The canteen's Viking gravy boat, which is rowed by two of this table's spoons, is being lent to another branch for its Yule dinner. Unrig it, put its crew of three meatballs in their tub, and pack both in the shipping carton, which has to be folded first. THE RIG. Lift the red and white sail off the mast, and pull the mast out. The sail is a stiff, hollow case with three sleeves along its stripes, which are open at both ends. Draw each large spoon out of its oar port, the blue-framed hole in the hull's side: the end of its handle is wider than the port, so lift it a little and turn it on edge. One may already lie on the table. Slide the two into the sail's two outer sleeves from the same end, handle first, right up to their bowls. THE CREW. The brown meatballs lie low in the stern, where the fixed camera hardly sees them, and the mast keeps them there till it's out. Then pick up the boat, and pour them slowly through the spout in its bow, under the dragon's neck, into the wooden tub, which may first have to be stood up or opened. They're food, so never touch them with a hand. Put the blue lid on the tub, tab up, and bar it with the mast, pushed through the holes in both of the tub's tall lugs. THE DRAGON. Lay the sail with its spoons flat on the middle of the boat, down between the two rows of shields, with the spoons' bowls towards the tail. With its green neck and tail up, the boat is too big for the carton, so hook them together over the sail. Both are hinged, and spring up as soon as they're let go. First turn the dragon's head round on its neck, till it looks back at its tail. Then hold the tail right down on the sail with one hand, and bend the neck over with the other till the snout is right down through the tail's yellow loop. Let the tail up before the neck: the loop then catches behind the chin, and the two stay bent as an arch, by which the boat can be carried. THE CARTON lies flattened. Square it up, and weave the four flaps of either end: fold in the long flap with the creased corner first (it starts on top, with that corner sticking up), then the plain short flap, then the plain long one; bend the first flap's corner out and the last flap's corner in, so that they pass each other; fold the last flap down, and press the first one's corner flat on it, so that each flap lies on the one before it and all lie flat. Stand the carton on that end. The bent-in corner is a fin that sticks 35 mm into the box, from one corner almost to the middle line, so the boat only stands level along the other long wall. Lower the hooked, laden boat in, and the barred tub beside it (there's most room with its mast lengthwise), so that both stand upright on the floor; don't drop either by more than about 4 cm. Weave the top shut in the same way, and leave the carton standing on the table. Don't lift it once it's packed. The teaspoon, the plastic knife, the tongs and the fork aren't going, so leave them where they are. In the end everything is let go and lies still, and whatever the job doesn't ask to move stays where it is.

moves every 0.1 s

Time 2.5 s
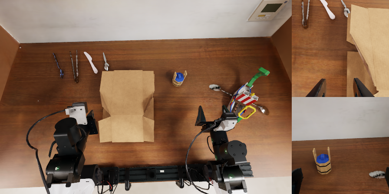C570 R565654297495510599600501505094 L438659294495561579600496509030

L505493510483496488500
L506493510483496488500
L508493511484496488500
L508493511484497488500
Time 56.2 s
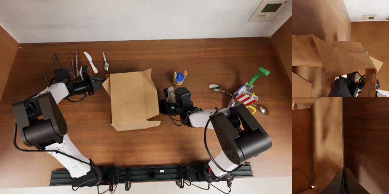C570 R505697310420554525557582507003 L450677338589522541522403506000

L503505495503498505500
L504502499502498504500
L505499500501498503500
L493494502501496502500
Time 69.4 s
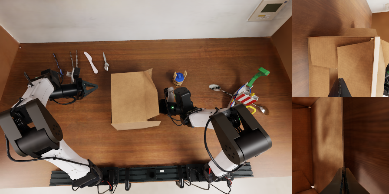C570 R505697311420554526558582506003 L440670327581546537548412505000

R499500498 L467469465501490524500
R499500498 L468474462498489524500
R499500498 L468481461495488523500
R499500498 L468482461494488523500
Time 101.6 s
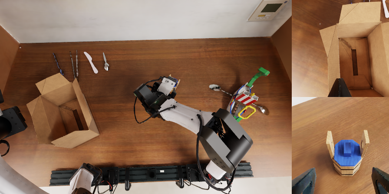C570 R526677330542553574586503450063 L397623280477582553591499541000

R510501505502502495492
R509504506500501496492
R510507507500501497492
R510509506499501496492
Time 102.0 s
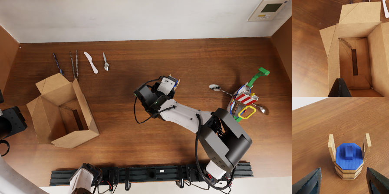C570 R526677331542551575586503450051 L397623280477582553591499541000

R511508505498501496492
R509506503498501497492
R508503502499501497492
R507503502499501498492
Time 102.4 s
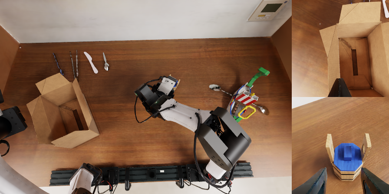C570 R527678331542551575587502450038 L397623280477582553591499541000

R507503502499501498492
R507503502499501498492
R507503502499501498492
R507502502499501498495
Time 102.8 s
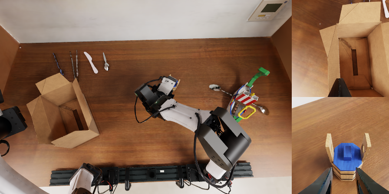C570 R527678331543551575587501450027 L397623280477582553591499541000

R507502503
R507502503
R507502503
R507502503
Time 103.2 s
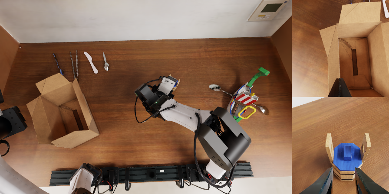C570 R527678331543551575587501450026 L397623280477582553591499541000

R507502503
R505502502
R503503500
R501502500
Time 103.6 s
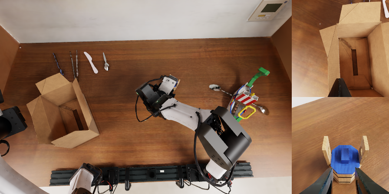C570 R529679332544551574586500450026 L397623280477582553591499541000

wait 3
R502503502
R504504504500501500500
R506506506
R506507506
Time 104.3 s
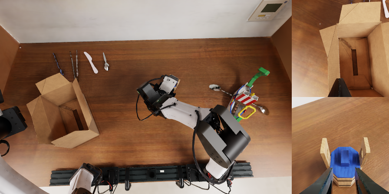C570 R530680334544550574586501448026 L397623280477582553591499541000

R504506503
R503506502499500499500
R502506504
R502505504
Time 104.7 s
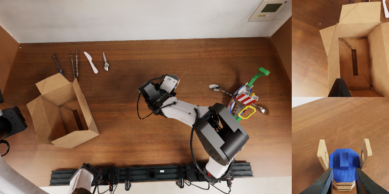C570 R531681335545550574585500448026 L397623280477582553591499541000

R503505504
R503505504499500500500
R503505503
R501505501
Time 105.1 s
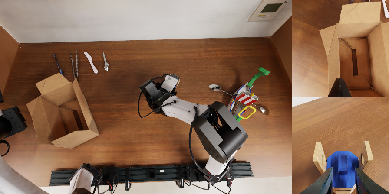C570 R532682336546549574585499447026 L397623280477582553591499541000

R499503501
R499503500
R498502500
R499502500
R499502500
R499502500
R499502500
R499502500
R499502500
R499502500
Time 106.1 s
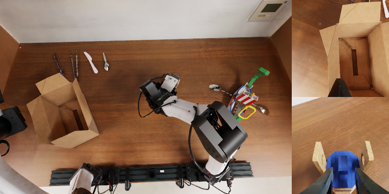C570 R532683336546550574585499448026 L397623280477582553591499541000

hold
hold
hold
R501502503
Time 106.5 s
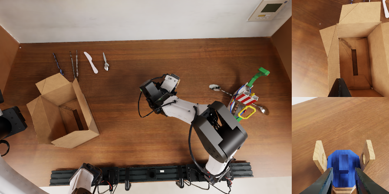C570 R532683336545550574585500448026 L397623280477582553591499541000

R503503505
R503503504
R504503504
R503503505
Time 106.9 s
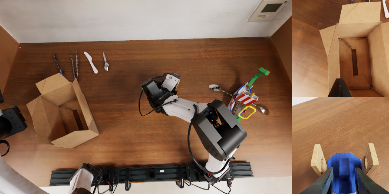C570 R533684338545550574585500448026 L397623280477582553591499541000

R503503504
R504503504
R503502505
R503501505
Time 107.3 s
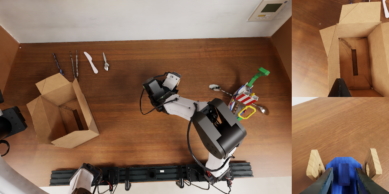C570 R534685340545550574585500447026 L397623280477582553591499541000

R502501503
hold
hold
hold
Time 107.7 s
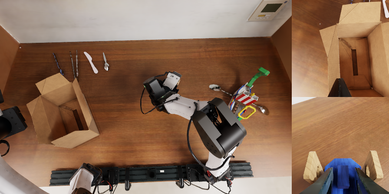C570 R535685340545550573585499448026 L397623280477582553591499541000

hold
R499499501500500501494
R499499501500501501494
R499499501500501501488
R499499501500501500489
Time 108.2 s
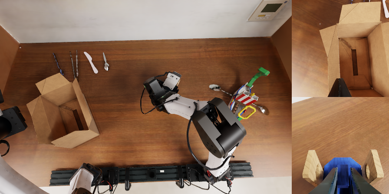C570 R535685340545551573585499448014 L397623280477582553591499541000

R499497501501500501492
R499497501501500501493
R499497501501500501495
R499497501501501500495
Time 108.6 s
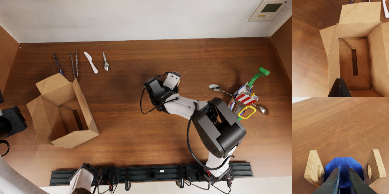C570 R535685340545551573585499448012 L397623280477582553591499541000

R499497501501501500504
R499497501
R499497501
R499497501
R499497501
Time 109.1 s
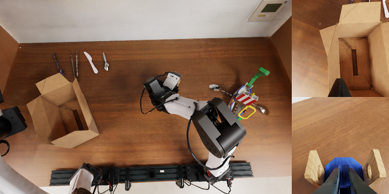C570 R535685340545551573585499448012 L397623280477582553591499541000

R500497501
R500497502
R500497502
R499497501
R499497501
R499497501
R500497502
R500497502
R500492501
R499487501
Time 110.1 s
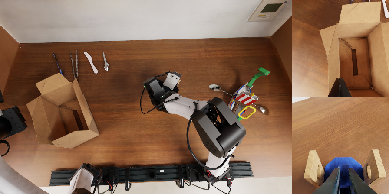C570 R535685340546551573585498448012 L397623280477582553591499541000

R499483502
R499478502
R498471503503500502500
R498465503504500503500
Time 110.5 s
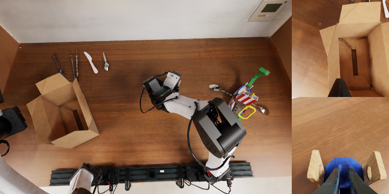C570 R536684339548553571585493448012 L397623280477582553591499541000

R497456505505500504500
R496451505506500505500
R495450505507500505500
R495451504507500505500
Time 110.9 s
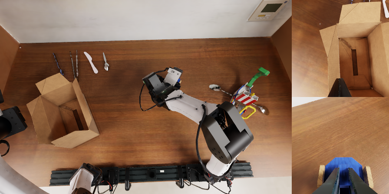C570 R536676339548553570585493448012 L397623280477582553591499541000

R492455497506500505500
R488456491507500505500
R483463485507500505500
R480469482508500505500
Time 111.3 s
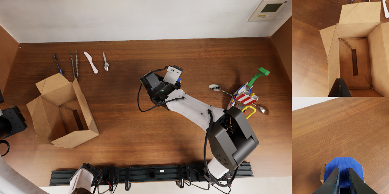C570 R533670335548554570585491448012 L397623280477582553591499541000

R482475484508501506500
R488476491509501506500
R489476493509501506500
R490477493508501505500
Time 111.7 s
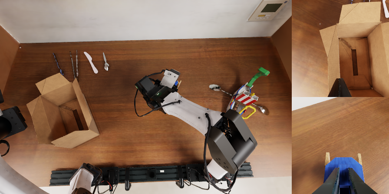C570 R530669331548553570585493448012 L397623280477582553591499541000

R490478491507501505500
R490478493507501505500
R490478494507501505500
R490478494507500505500
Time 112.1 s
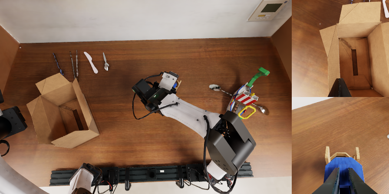C570 R528668328548553570585493447012 L397623280477582553591499541000

R490480494507500505500
R492481496506500505500
R494480498506500504500
R495480500506500504500
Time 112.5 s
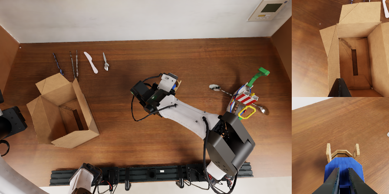C570 R527668327548552570584494447012 L397623280477582553591499541000

R495480500506500504500
R495481500506499504500
R495481500505499504500
R495481499505499503500
R495481499505499503500
R495481499505499503500
R495481500505499503500
R495481500505499503500
R495481500505499503500
R496481500505499503500
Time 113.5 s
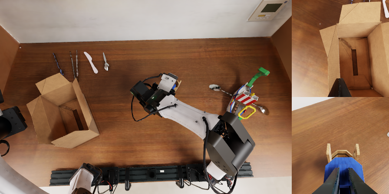C570 R527668327548552571584495447012 L397623280477582553591499541000

R496481500505499503500
R496483500504499503500
R496486500504499502500
R496487500503499502500
R497487500503500502500
R497487500503500503500
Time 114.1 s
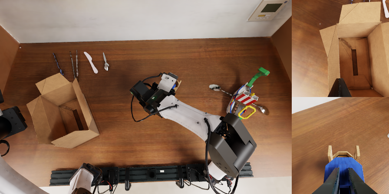C570 R527666327547552571585496447012 L397623280477582553591499541000

R496487500504500503500
R497488500503499503500
R497489500503499502500
R498489500503499502500
R498489500503499502500
R498489499503499502500
R498489499503499502500
R498489499503499502500
R498489499503499502500
